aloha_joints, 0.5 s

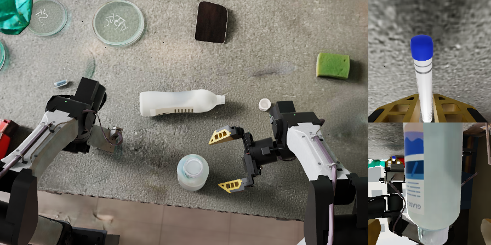R joints 10 104 60 -67 -70 67, 222 -81 127, -29 90 -32, -95 -31 -1, 93. L joints -10 94 54 -53 -14 83, 260 282 36, 0 26 -97, -100 4 1, 11. Camera 53 -19 1049, 27 3 -96, 12 -99 0
[-0.170, 1.640, 0.944, -0.918, -0.252, 1.447, 0.12, 0.173, 1.814, 1.043, -1.171, -1.216, 1.173, 0.99]

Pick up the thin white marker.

[-0.436, 1.594, 0.863, -0.799, -0.253, 1.716, 0.00, 0.173, 1.814, 1.043, -1.171, -1.216, 1.173, 1.00]
